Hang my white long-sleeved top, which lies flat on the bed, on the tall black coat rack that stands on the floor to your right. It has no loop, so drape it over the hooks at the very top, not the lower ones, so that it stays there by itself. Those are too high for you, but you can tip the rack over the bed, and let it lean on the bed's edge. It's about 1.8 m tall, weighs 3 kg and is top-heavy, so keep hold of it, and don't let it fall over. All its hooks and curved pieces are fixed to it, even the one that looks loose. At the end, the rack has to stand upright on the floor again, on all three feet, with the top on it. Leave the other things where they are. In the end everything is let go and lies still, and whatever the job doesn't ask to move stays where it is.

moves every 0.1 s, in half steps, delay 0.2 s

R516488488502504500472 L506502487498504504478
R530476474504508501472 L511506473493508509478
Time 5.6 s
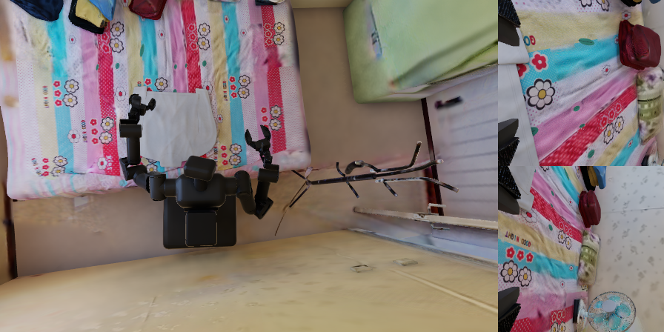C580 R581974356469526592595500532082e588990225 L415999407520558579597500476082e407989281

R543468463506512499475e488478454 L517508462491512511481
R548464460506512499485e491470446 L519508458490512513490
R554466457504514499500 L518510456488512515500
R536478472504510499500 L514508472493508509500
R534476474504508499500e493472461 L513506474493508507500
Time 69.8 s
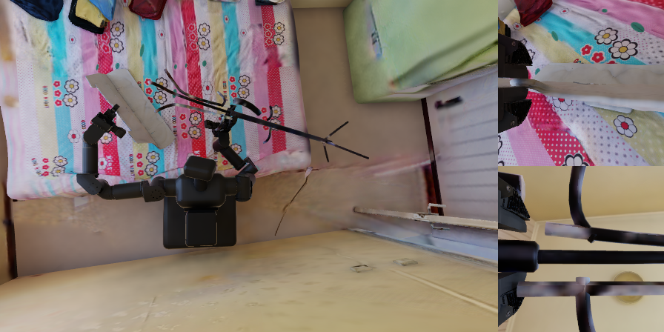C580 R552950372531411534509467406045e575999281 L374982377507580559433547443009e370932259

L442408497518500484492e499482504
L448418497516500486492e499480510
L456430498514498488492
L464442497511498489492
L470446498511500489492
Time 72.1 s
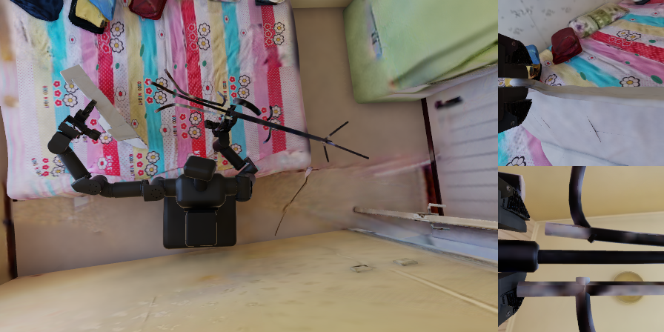C580 R552950372531411534509467406045e575999281 L355953374522564574446571455009e371928262

L515444494510506485492
L519426492515508480492
L523414491517512476492
L523408491517512474492
L523408491517510474492
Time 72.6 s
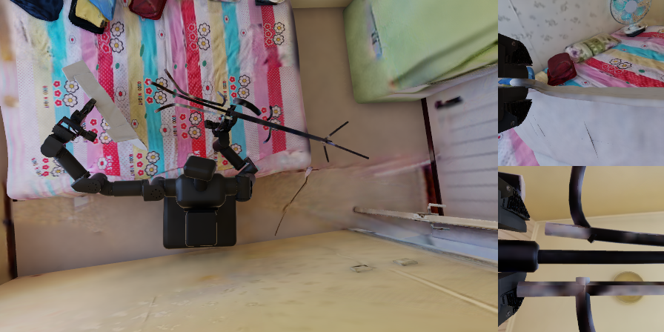C580 R552950372531411534509467406045e575999281 L359939373535552577455582465009e371926265

L528406489515512474492
L532406490515512474492
L539404495515512476492
L541404493513512477492
L549402494513514479492
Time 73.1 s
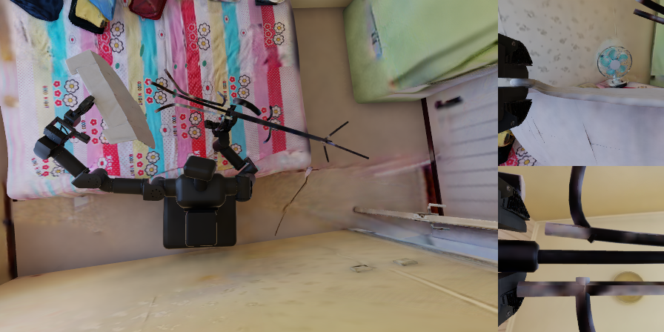C580 R552950372531411534509467406045e575999281 L367911370555528579475595484009e372924270

L553400495510514481492
L555404497508512483492
L557402497510512483492
L561404496510512485492
L563404498508512487492
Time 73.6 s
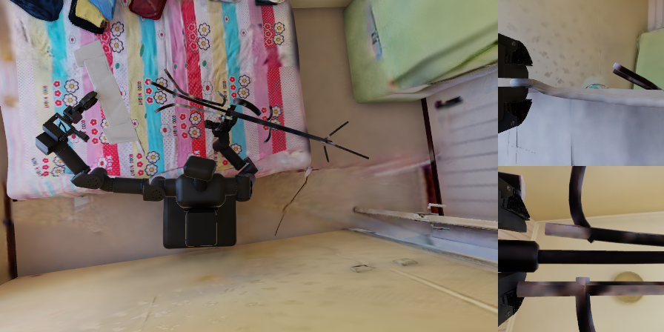C580 R552950372531411534509467406045e575999281 L378889369565512575489599493009e372922271

L567406498505512489492
L569408499505512491492
L571410499505512493492e508486529
L573412499505512493492e510486534
L578424504503512492492
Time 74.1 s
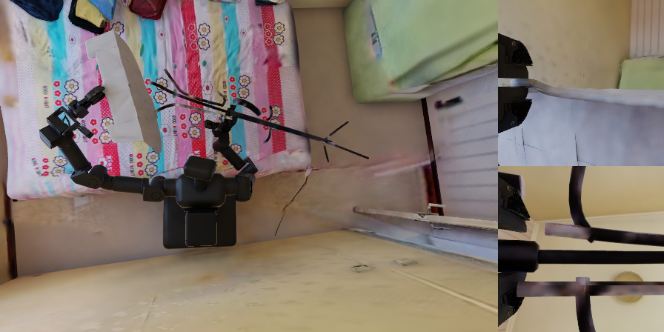C580 R552950372531411534509467406045e575999281 L394866369573501569500600498009e373918274

L584432507503512494492
L582450506502510500492
L574466505501508504492
L566474506499506504492
L570486507499504508492
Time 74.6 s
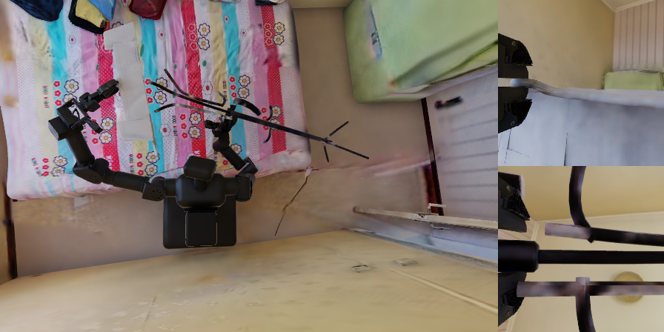C580 R552950372531411534509467406045e575999281 L414849370579497561504600500009e376913280

L574498507498504512492
L574504507498504514492
L573510511498504518492
L573516511497504522492
L569518511495504522492
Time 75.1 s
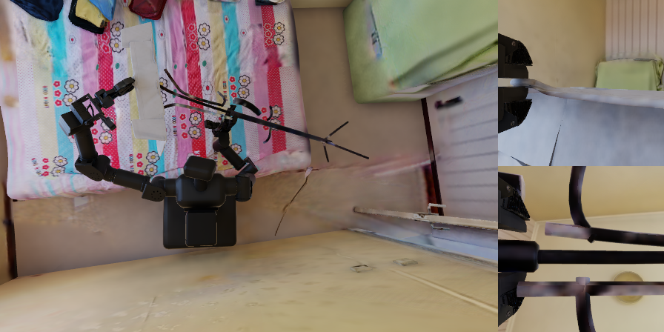C580 R552950372531411534509467406045e575999281 L431847372581505559495600499009e379909284

L567522509495504524492
L569526509494504528492e527478538
L552520507497502522492e522486531
L550524506497504522492
L555534509494502530492
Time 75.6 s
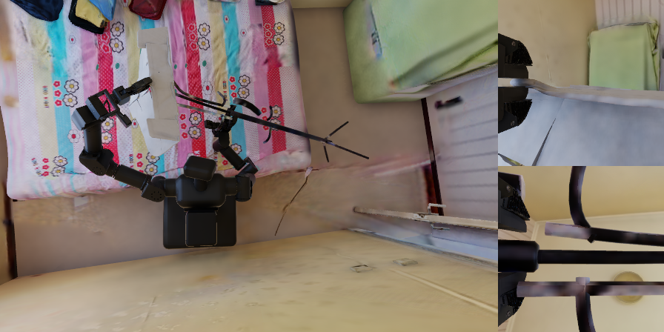C580 R552950372531411534509467406045e575999281 L449853375579525556473596496009e384903292

L543524508497502520492
L538528505497502520492
L541546509494500528492
L551560511493502535492
L544560506494502533492
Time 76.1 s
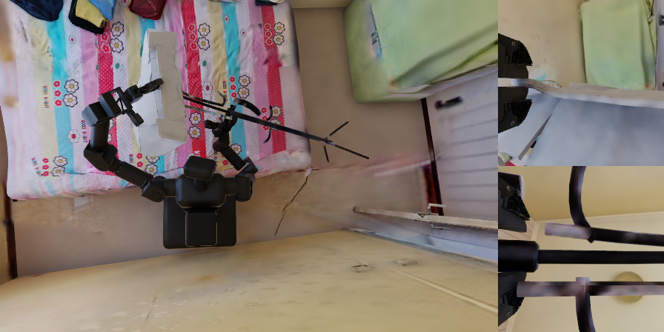C580 R552950372531411534509467406045e575999281 L458859376573541554456589493009e389899296

L528542504497502522492
L520538503498502516492
L514542504498500518492
L516542504498500518492
L512526504497500510492
